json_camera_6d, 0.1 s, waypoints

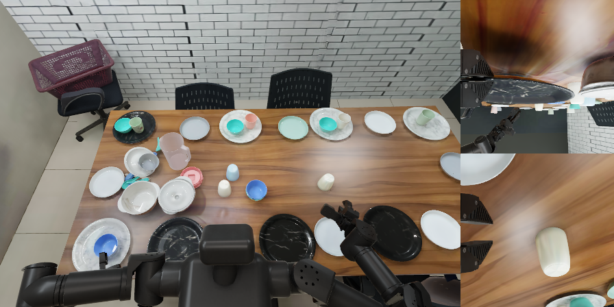R 567 263 1229, 29 -13 95, 44 -86 -25, 24. L -353 480 1092, 89 -19 42, 23 -61 -75, 5. Camera 1273, -1 -55 -84
{"right": {"position": [0.567, 0.263, 1.229], "rotation": [-0.851, -0.487, 0.197, 0.436, -0.864, -0.253], "gripper": 0.024}, "left": {"position": [-0.353, 0.480, 1.092], "rotation": [-0.401, -0.766, 0.502, 0.231, -0.615, -0.754], "gripper": 0.005}}

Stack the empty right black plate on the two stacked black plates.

{"right": {"position": [0.664, 0.401, 1.166], "rotation": [-0.691, -0.618, 0.375, 0.455, -0.775, -0.438], "gripper": 0.024}, "left": {"position": [-0.353, 0.481, 1.093], "rotation": [-0.406, -0.759, 0.508, 0.236, -0.625, -0.744], "gripper": 0.000}}
